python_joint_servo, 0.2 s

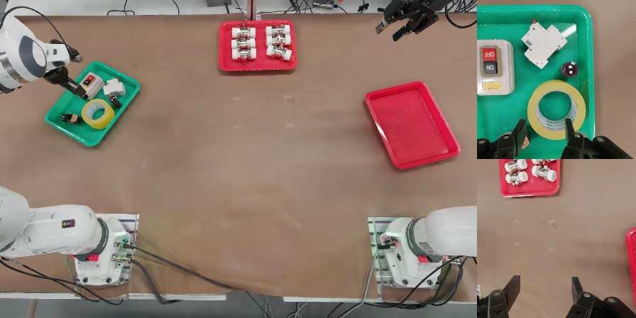R joints 0 -6 5 -109 27 102 -2, 519 -361 412, -6 44 -90, 1 -90 -44, 60. L joints 8 7 6 -131 -9 137 52, 503 638 147, -1 -8 -100, -51 -86 7, 44. Camera -53 32 1047, 32 2 -95, 0 -100 -2
right.servo_j([0.001, -0.105, 0.084, -1.904, 0.472, 1.779, -0.036])
right.gripper.move(0.060)
left.servo_j([0.140, 0.118, 0.107, -2.293, -0.156, 2.387, 0.908])
left.gripper.move(0.044)

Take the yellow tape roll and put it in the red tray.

right.servo_j([0.002, -0.105, 0.083, -1.904, 0.472, 1.779, -0.033])
right.gripper.move(0.061)
left.servo_j([0.131, 0.176, 0.138, -2.309, -0.065, 2.480, 0.809])
